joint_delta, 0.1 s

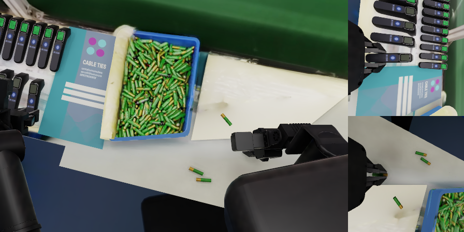R joints 1 -44 52 -131 31 65 57, 227 -121 17, 4 29 -96, 99 -11 1, 10. L joints -7 37 5 -77 -9 48 -51, 446 508 20, 43 -15 -89, -34 -94 0, 29. Camera 152 117 941, 22 -4 -97, -18 -98 0

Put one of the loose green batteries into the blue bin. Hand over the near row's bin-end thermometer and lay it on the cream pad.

R501498497498496499503490 L500500500496500503500471
